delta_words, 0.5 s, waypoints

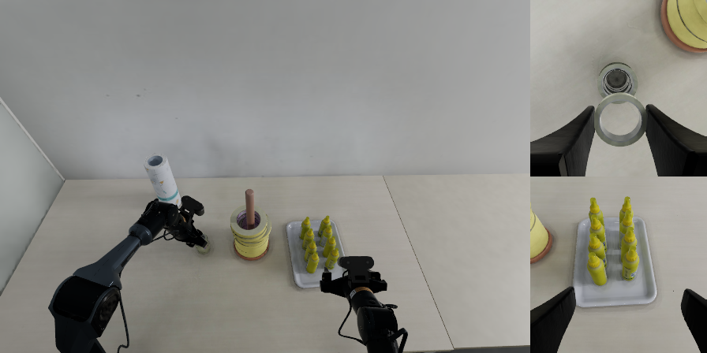R 236 759 319, 1 65 76, 100 -3 1, 99. L -222 831 462, 14 96 23, 84 1 -54, 45. Camera 963, 1 75 66, 100 -2 0

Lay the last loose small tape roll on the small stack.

R right 0 tipaway 0 open 1 L right 15 down 27 away 29 tipaway 1 tipright 1 close 45
